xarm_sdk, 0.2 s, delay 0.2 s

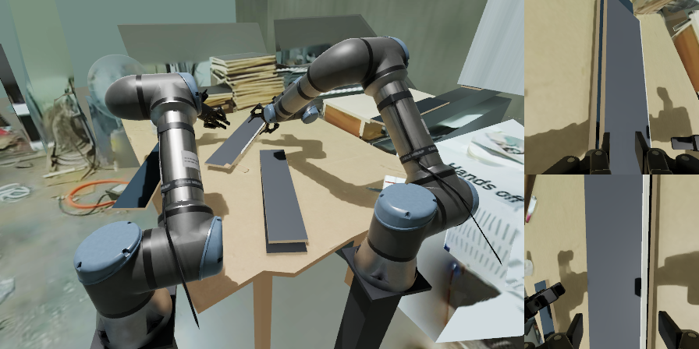R 811 -124 83, 33 63 -71, -34 -62 -71, 74. L 877 9 83, 15 -78 -61, -33 -62 71, 28. Camera -401 111 584, 83 -18 -53, -22 -98 0
right.set_servo_cartesian([810.7, -123.6, 83.5, -134.9, 0.3, -28.2])
right.set_gripper_position(721)
left.set_servo_cartesian([876.5, 8.8, 83.0, 130.7, -20.4, -6.1])
left.set_gripper_position(273)

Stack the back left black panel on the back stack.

right.set_servo_cartesian([809.7, -125.4, 86.6, -134.9, 0.2, -28.6])
right.set_gripper_position(847)
left.set_servo_cartesian([877.1, 10.5, 92.8, 130.8, -20.6, -6.1])
left.set_gripper_position(274)
